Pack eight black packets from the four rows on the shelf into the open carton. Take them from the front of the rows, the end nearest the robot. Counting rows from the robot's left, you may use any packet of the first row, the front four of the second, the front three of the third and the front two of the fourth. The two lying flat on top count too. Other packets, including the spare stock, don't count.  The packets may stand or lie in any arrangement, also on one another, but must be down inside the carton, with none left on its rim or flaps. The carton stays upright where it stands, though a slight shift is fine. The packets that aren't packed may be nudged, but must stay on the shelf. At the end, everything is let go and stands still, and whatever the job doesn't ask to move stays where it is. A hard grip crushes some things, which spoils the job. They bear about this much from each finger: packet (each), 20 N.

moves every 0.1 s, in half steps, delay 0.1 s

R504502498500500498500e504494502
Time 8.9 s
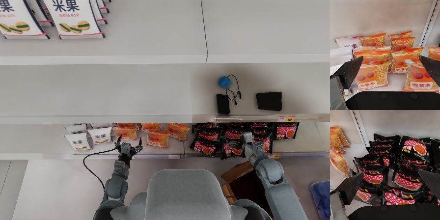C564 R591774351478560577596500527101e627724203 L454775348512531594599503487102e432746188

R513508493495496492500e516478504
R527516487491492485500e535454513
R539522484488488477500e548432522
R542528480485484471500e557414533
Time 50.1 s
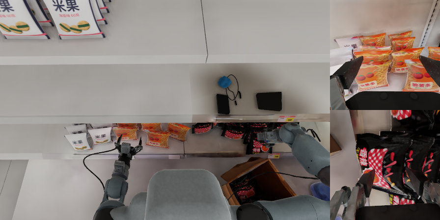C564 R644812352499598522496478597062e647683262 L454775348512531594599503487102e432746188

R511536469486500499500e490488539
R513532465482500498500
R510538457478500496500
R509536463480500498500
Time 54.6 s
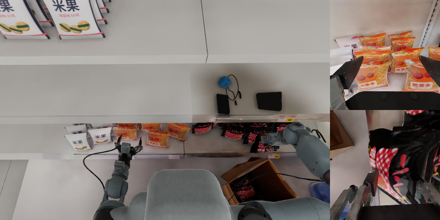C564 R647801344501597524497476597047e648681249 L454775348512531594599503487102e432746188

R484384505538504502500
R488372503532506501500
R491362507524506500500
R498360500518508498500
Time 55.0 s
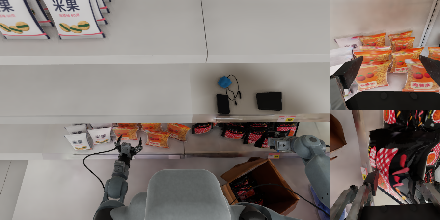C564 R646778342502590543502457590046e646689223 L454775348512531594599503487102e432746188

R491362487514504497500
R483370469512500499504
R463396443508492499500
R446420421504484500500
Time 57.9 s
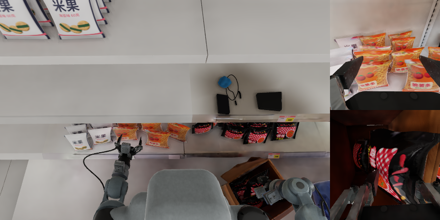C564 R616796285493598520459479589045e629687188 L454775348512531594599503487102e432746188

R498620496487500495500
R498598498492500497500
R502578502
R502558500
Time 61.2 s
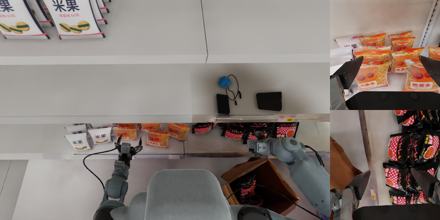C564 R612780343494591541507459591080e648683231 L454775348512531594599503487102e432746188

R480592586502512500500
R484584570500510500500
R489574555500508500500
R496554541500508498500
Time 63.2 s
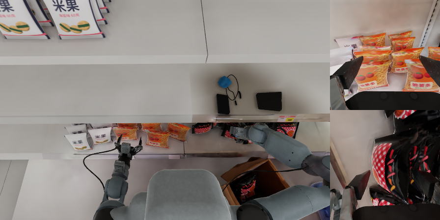C564 R607814364495593536516465592080e643684275 L454775348512531594599503487102e432746188

R503536494490500499500
R507532491490502499494
R503532488490500501494
R503518492494500501487
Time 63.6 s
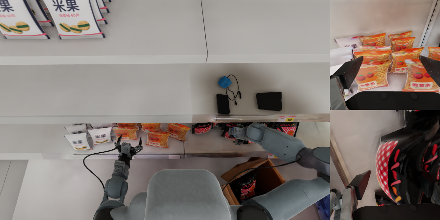C564 R606820363494595530516471594076e640683282 L454775348512531594599503487102e432746188

R504508496498500500487e495492511
R502502498500500500487e497490508
R504498500500500498487
R502498502500500500487
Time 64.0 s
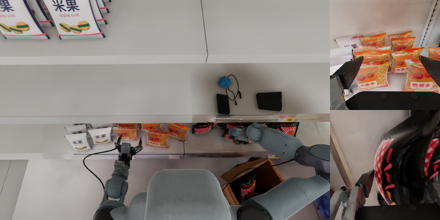C564 R607822362495596529516472595060e639683284 L454775348512531594599503487102e432746188

R498498502500500500487
R500498500500500500487
R500500500500500500487
R500500500500500500487
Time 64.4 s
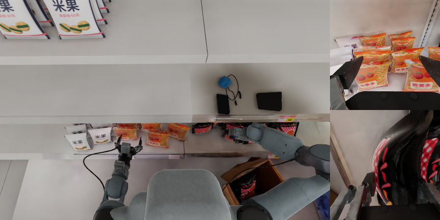C564 R607821362494596529516472595048e639683284 L454775348512531594599503487102e432746188

R500500500500500500487
R500500500500500500487
R500500500500500500494
R500494500500500500494
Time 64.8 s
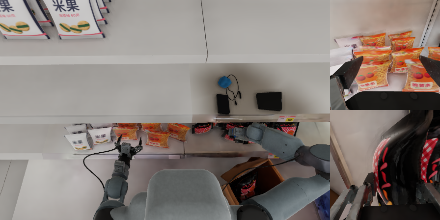C564 R607821362494596529516472595046e639683284 L454775348512531594599503487102e432746188

R500490498500500500494
R500486498500500500504
R502484498
R502482498
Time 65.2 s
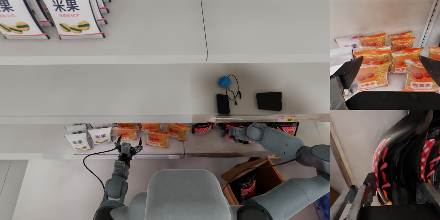C564 R607819362494596529516473595047e640682283 L454775348512531594599503487102e432746188

R500482498
R502470496e507480487
R502456496e510474477
R500432482513492509500
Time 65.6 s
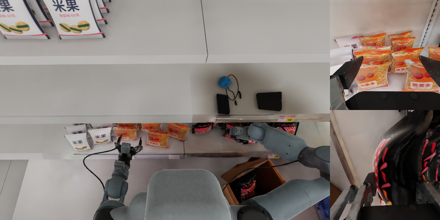C564 R607814361495596528516473595047e642679275 L454775348512531594599503487102e432746188

R497414468524482516500
R497404450528482518500
R489392451530480519500
R496384452523488512500
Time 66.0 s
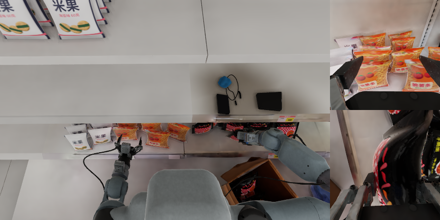C564 R608795352479588543506457590047e648681249 L454775348512531594599503487102e432746188

R506376461518494504500
R510362473514500497500
R519362470507508489500
R518364460505506486500
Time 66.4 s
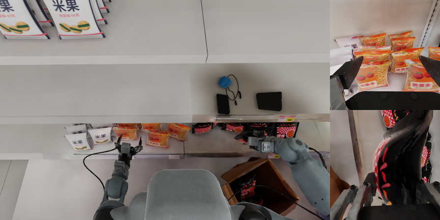C564 R612771343482586549506452587047e645691220 L454775348512531594599503487102e432746188

R519372444502500484500
R516400416501492486500
R512422396499486486500
R511460380497480488500
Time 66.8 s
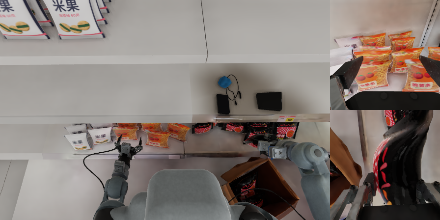C564 R615751326488588546497453588047e637697203 L454775348512531594599503487102e432746188

R504480375497474490500
R501498385495478492500e430468396
R501502403495482494500e438442411
R503506425493486495500
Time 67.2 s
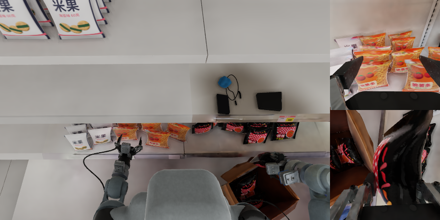C564 R615750303485590542479456587047e625697185 L454775348512531594599503487102e432746188

R503504449498492496500
R500500478e482466478
R501500492e495466490
R502500496
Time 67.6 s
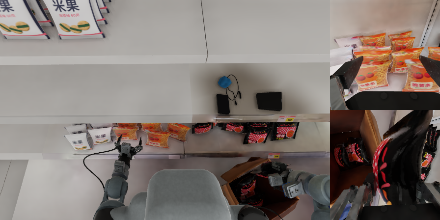C564 R616750297485590540476457587047e619692178 L454775348512531594599503487102e432746188

hold
hold
R506510479498496498506
R512520461494494497500
R524546435489492493500e467454471
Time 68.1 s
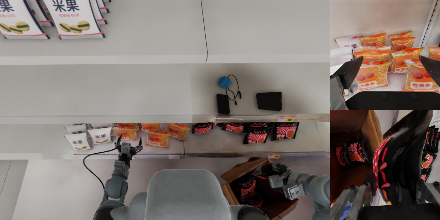C564 R616752293485591539472459587047e617689176 L454775348512531594599503487102e432746188

R531566421485490491500e463448467
R529594419477492490500
R524610439475492490500
R511624465473492490500
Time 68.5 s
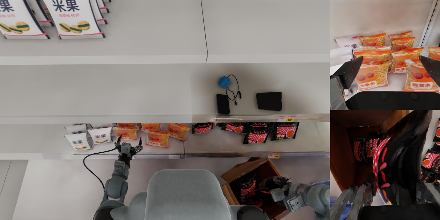C564 R623769279491597525463474589047e616684175 L454775348512531594599503487102e432746188

R508630483473494488500e576500565
R501632492475496490500e588498586
R501634488473498490500
R499632488473500488500
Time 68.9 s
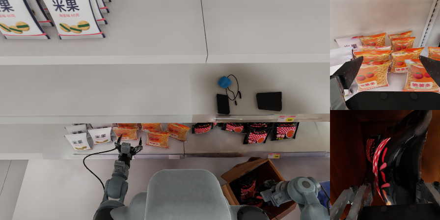C564 R625796276499600506459494591047e631684190 L454775348512531594599503487102e432746188

R499626494477498488500
R501604492483498494500
R507584489489500495500
R509562491
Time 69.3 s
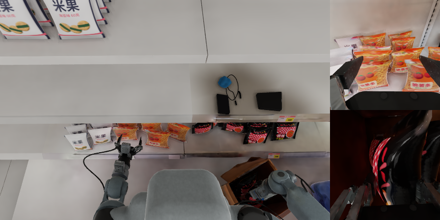C564 R624817276505600495459506591047e643686211 L454775348512531594599503487102e432746188

R507544493
R506524495500500500519
R506512497500500500519
R504506498500500500514e503492514
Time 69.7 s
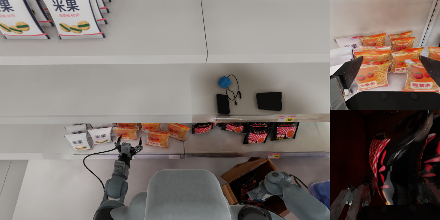C564 R625823275505600494459507591061e646685219 L454775348512531594599503487102e432746188

R504502502e503492512
R504500500
hold
hold
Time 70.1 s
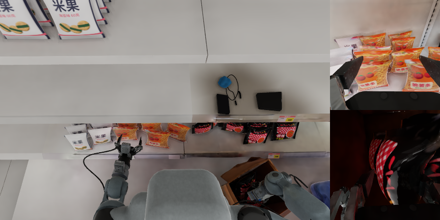C564 R625823275505600495458507591065e646684218 L454775348512531594599503487102e432746188

hold
R502478500
R500456502
R493422507504502500500
R489398511506502501500
R484380518517506506500
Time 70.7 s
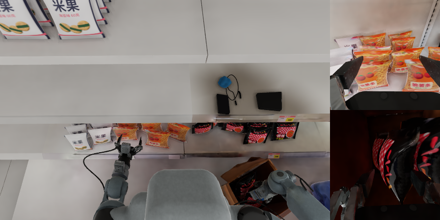C564 R625809275505600495460507591065e640685205 L454775348512531594599503487102e432746188

R482372522525508512500
R484368520529512511500
R488366523529512511500e416486401
R498374544529514509500e444486439
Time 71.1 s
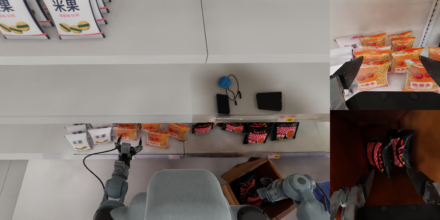C564 R620783279495599513468486594065e628685186 L454775348512531594599503487102e432746188

R516386563529516507500
R537428591522518504509
R557466611514520501509
R560492623508518501513e581494597
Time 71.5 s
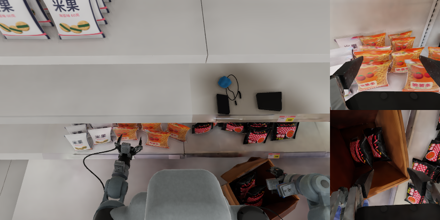C564 R626768296494596529481471594072e627685186 L454775348512531594599503487102e432746188

R561504621506518499508e576488601
R561516617506518499510
R559520617506516499507
R553534616504516500509
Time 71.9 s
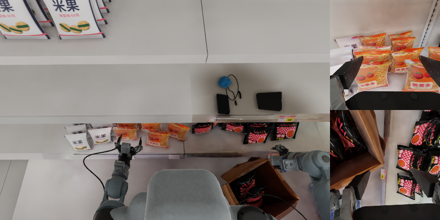C564 R637770321498594534492466594084e641684207 L454775348512531594599503487102e432746188

R545546618504514500506
R534566607504512500506
R528578602504510500500
R516594587504508500500
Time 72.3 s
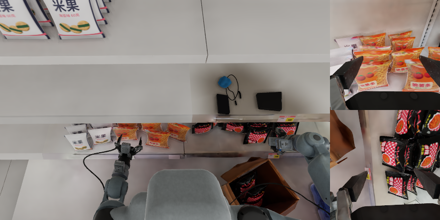C564 R643781345500592538500462592091e648682231 L454775348512531594599503487102e432746188

R509600577502506500500
R505594556500504500500
R504580548
R507560529
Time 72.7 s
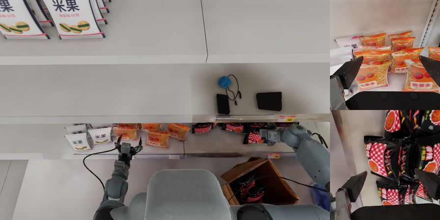C564 R643799360500591541503459591092e649681251 L454775348512531594599503487102e432746188

R504542522500500498500
R505522510
R502510500
hold
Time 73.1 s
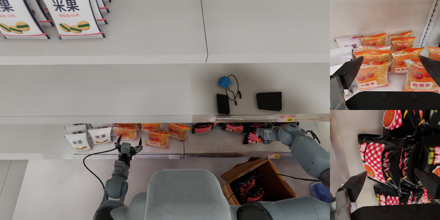C564 R643804363501591541502459591092e648682259 L454775348512531594599503487102e432746188

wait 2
R502520502496500500500
R502540504492500499500
R504554502490498499500
R506556497488498499500
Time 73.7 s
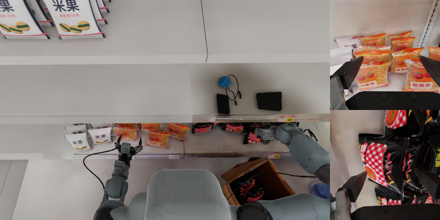C564 R642810364500593537502463593092e647683264 L454775348512531594599503487102e432746188

R510548483488500499500e486496547
R508538475490500499500e489490535
R509530471490500497500
R503532470490500499500
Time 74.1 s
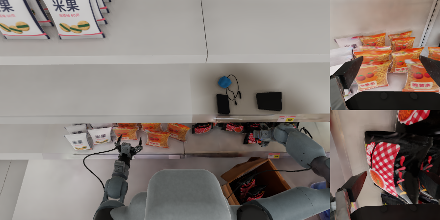C564 R643818361501595531501469595092e645683272 L454775348512531594599503487102e432746188

R503534464488500499494
R504536455488500499494
R504520476494500501487e495494514
R501508492498500500487e495492513
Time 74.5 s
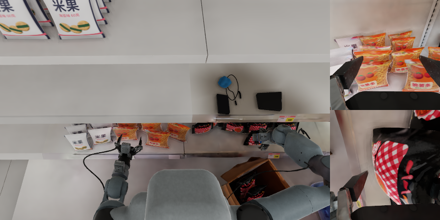C564 R643823356500597526502474597086e644684274 L454775348512531594599503487102e432746188

R501504494498500498487
R501504490498500498487
R501504490498500500487
R499504490498500500487
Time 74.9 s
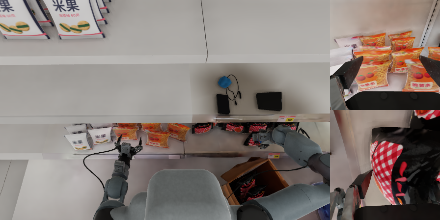C564 R643823355501597525501475597069e643683275 L454775348512531594599503487102e432746188

R502500496498500500487
R502500498500500500487
R500500502500500500487
R500500502500500500487
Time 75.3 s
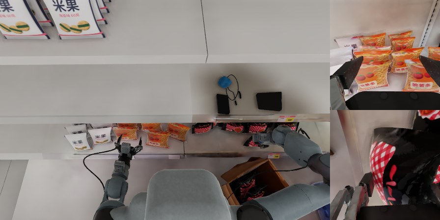C564 R643824355501597525501475597052e643683275 L454775348512531594599503487102e432746188

R500500500500500500487
R500500500500500500487
R500500500500500500487
R500500500500500500487
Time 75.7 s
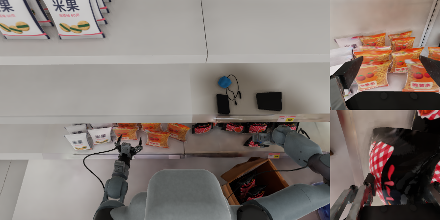C564 R643824355501597525501475597045e643683275 L454775348512531594599503487102e432746188

R500500500500500500487
R500500500500500500494
R500496498500500500494
R500490498500500500494
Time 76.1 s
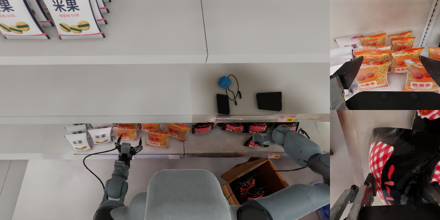C564 R643823355501597525501475597045e643683275 L454775348512531594599503487102e432746188

R500486498500500500504
R500480504
R498480504
R498480504e502486496
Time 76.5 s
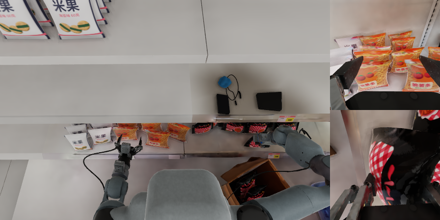C564 R644821353501597524502476597045e644682273 L454775348512531594599503487102e432746188

R498480504e502486496
R499480506
R496464502
R498450500504500500500
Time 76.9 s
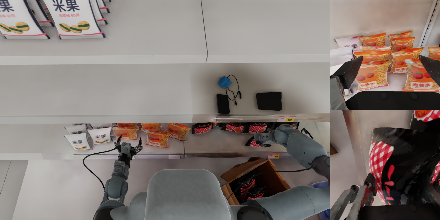C564 R644817352501597523501477597045e645680268 L454775348512531594599503487102e432746188

R496422500516500501500
R494400499524498502500
R491386493524500504500
R486378497524500502500
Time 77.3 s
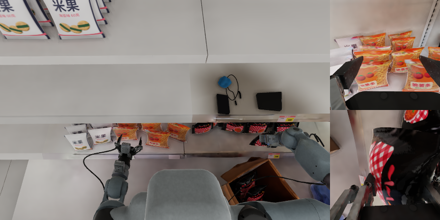C564 R646800349502594534501466594045e648681248 L454775348512531594599503487102e432746188

R488370497522502500500
R489366493520504500500
R493362493518504500500
R497362488516504499500
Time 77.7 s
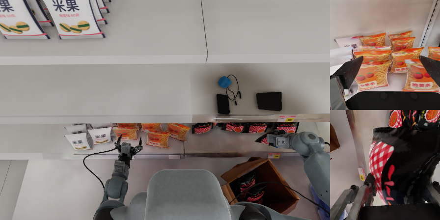C564 R646776345503590544504456590045e647690224 L454775348512531594599503487102e432746188

R489368471514500499500
R478376456512496499500
R459404431508488499500
R444426419504482500500
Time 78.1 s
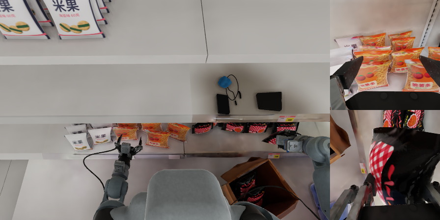C564 R642754335503587549501451587045e640697208 L454775348512531594599503487102e432746188

R433460404500478502500
R429478404498476502500e452488414
R426494398494476503500e450466412
R430500400492474501500
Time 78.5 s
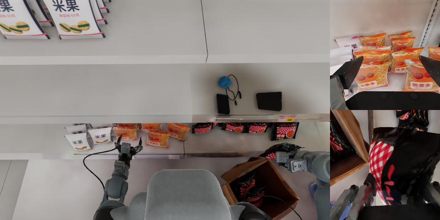C564 R628749314493589546488454588045e631699192 L454775348512531594599503487102e432746188

R440504415494478501500
R448502433496482500500e452454440
R459500452498486500500e465436453
R474502460496490500500
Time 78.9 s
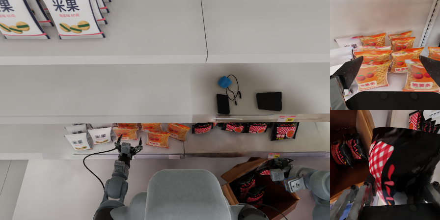C564 R617750299486590540476457587045e622693181 L454775348512531594599503487102e432746188

R486498483
R496496496e493486493
R498496502e496488496
hold
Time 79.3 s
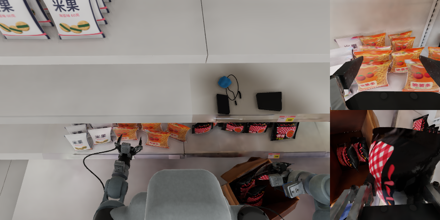C564 R616751296485591539475458587045e620689178 L454775348512531594599503487102e432746188

R498498504
R498498504
R498498502
hold
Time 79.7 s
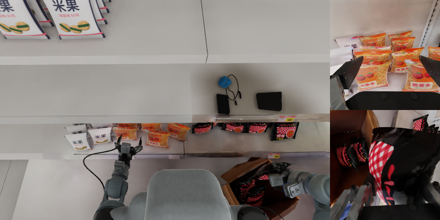C564 R616750296485591539475458587045e619688177 L454775348512531594599503487102e432746188

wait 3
R504506482500498498506
R509514463498496496500
R516532434492494497500e454464462
R520544414489492495500e444454457
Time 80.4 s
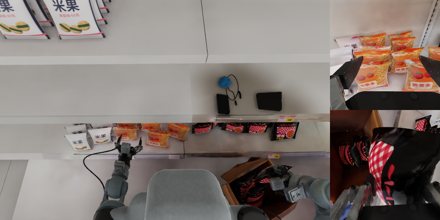C564 R617753290485591538471459586046e614687173 L454775348512531594599503487102e432746188

R525568403481492492500
R524584409479492492500
R514602430475492490500
R513614447473496488500e534494523
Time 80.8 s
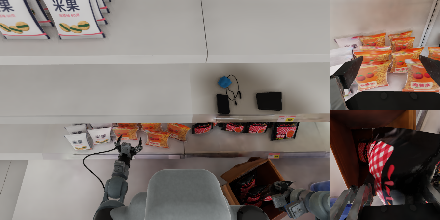C564 R624769272492597524463475589046e610683170 L454775348512531594599503487102e432746188

R501620466471496491500e567492546
R501624468469496491500
R500626474469498489500
R500628478469500487500
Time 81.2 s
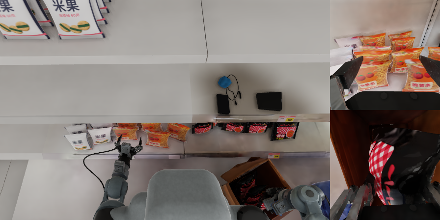C564 R625793267501600504460497592046e624684182 L454775348512531594599503487102e432746188

R500622480471502489500e602510627
R502618482471502489500e596504648
R508596479481500492500
R508576481489500495500
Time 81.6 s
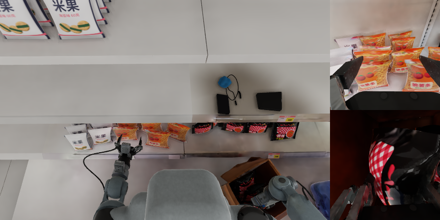C564 R625816265508599488461514591046e640687204 L454775348512531594599503487102e432746188

R508554481494502499500
R507540491
R507524491498500498518
R505512493498500498518
